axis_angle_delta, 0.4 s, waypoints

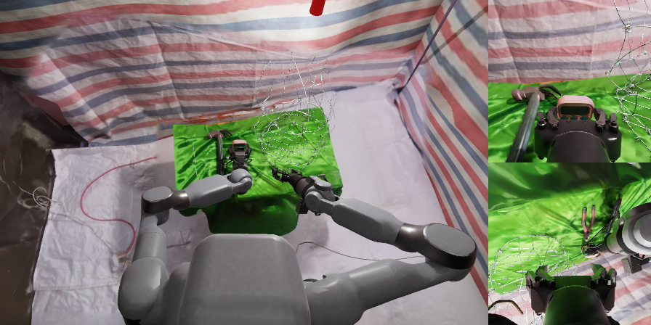R 485 -186 195, 64 32 -70, -9 94 34, 87. L 676 -3 46, 85 3 -53, 4 -100 0, 70. Camera 67 -32 1264, 38 0 -92, 1 -100 0

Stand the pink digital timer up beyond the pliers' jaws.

right position: -0.9 -1.1 0.5; rotation: 0.37 0.55 0.75 0.4; gripper: 8.7
left position: 0.2 -0.1 -0.8; rotation: 0.37 -0.87 0.32 0.2; gripper: 2.9
